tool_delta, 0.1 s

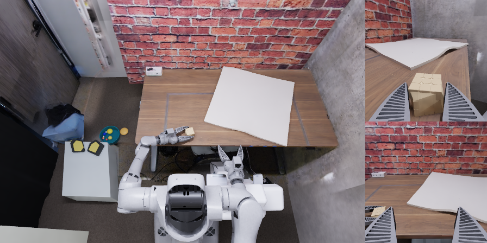R 261 1160 475, 1 34 94, 100 1 -1, 119. L 27 1362 677, 89 27 37, 38 0 -93, 75. Camera 1399, -2 87 49, 100 2 0

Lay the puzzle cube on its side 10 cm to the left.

L512499494499486502494
